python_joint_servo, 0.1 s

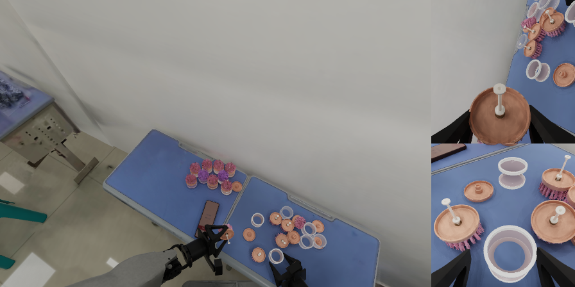R joints 24 -41 44 85 -24 23 -14, 241 -185 38, 79 39 -47, 44 -90 -1, 63. L joints 6 48 -71 -96 -41 -9 -20, 315 25 168, 47 -84 -26, -49 0 -87, 50. Torso joints -100. Base. Camera 161 61 972, 56 -1 -83, -1 -100 0
right.servo_j([0.422, -0.719, 0.776, 1.491, -0.412, 0.405, -0.251])
right.gripper.move(0.063)
left.servo_j([0.112, 0.844, -1.239, -1.671, -0.709, -0.155, -0.342])
left.gripper.move(0.050)
torso.move(-0.100)
base.move(0.000, 0.000, 0.000)

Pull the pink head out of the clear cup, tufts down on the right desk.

right.servo_j([0.454, -0.778, 0.756, 1.592, -0.418, 0.339, -0.236])
right.gripper.move(0.064)
left.servo_j([0.104, 0.822, -1.230, -1.654, -0.597, -0.193, -0.296])
left.gripper.move(0.043)
